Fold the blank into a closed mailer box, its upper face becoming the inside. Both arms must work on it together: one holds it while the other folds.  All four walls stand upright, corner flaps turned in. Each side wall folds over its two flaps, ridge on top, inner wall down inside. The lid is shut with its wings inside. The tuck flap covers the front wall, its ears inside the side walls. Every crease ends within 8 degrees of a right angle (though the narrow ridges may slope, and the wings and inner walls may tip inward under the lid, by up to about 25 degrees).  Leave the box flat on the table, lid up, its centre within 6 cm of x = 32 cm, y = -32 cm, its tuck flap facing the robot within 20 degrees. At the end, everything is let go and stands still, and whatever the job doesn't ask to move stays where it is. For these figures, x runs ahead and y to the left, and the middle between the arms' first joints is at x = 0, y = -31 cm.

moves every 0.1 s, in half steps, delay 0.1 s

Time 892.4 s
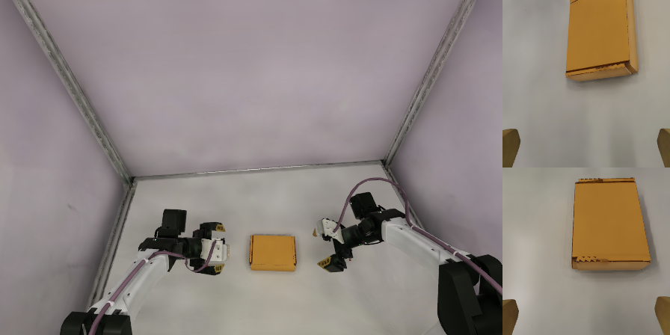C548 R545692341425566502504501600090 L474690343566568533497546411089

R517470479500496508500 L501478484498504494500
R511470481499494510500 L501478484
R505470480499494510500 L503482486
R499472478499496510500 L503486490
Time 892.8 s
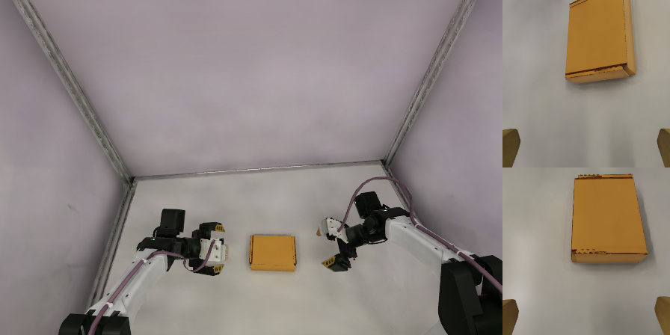C548 R547691342425566502504501600090 L474688342567567532497545411089

R497476478497496510500 L500494494
R497478478498496508500
R497478478498496508500
R499480480498498508500
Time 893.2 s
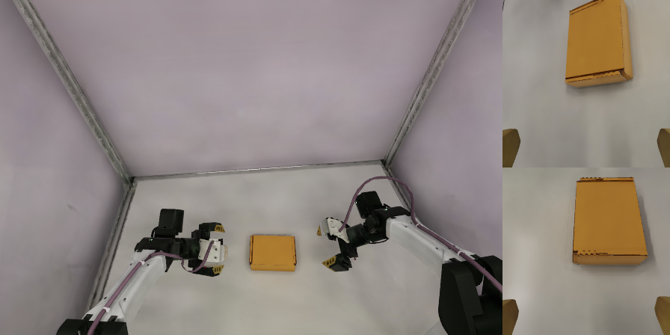C548 R547691341424565501503501600090 L474687340568566531497545411089

R499484486
R500494492
R500504494
R500506496
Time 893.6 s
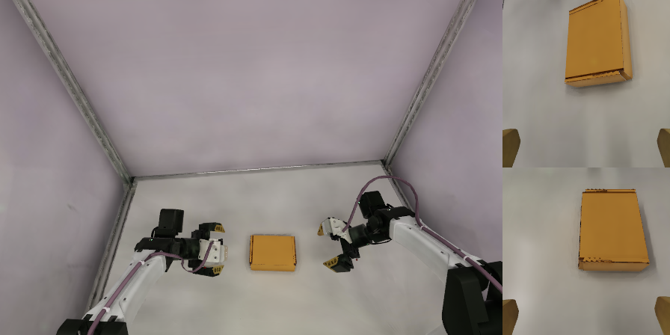C548 R547687339422562501502501600090 L474687340568566531497545411089

R500508498
R502508498
R502508498
R500508498
R500506498
R500506500
R500504500
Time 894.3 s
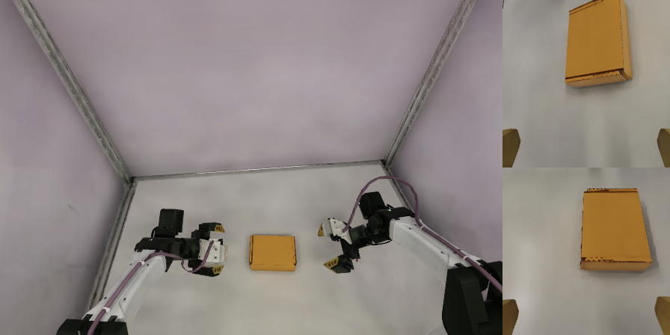C548 R547688339422562500502501600090 L474687340568566531497545411089

hold
hold
hold
hold
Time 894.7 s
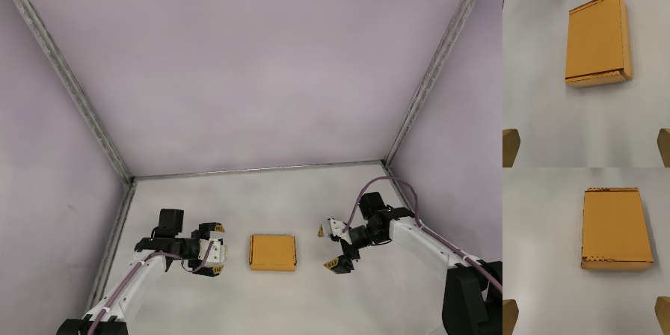C548 R547688339422562500502502600090 L474687340568566531497545411089

hold
hold
hold
hold
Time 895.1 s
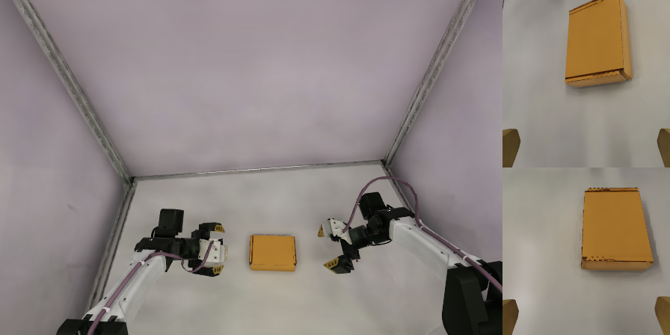C548 R547688339422562500502502600090 L474687340568566531497545411090

hold
hold
hold
hold
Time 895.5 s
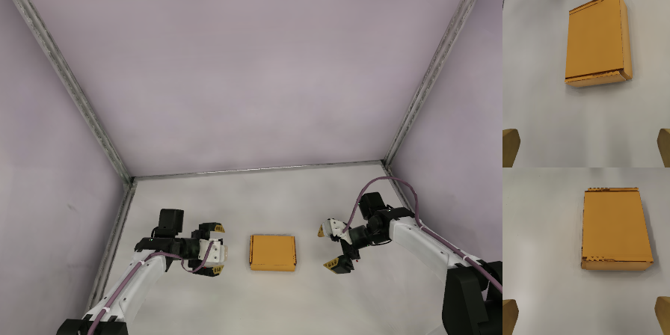C548 R547688339422562500502502600090 L474687340568566531497545411090

done
